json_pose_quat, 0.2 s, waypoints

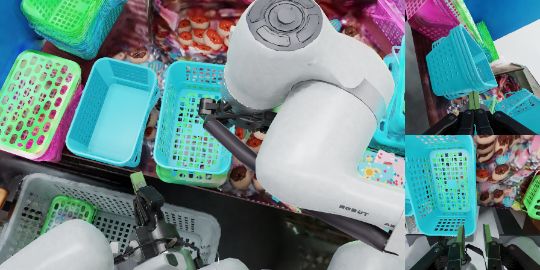R 296 -35 264, 1 6 -100, -1 -100 -6, 31. L 220 148 97, 86 50 -10, 30 -32 90, 0. Camera 68 -4 954, 29 3 -96, 12 -99 0
{"right": {"position": [0.296, -0.035, 0.264], "rotation": [0.028, -1.000, 0.006, -0.005], "gripper": 0.031}, "left": {"position": [0.220, 0.148, 0.097], "rotation": [0.200, 0.502, 0.548, 0.638], "gripper": 0.000}}

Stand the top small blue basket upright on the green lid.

{"right": {"position": [0.293, -0.036, 0.266], "rotation": [0.037, -0.999, 0.004, 0.001]}, "left": {"rotation": [0.201, 0.501, 0.548, 0.639]}}
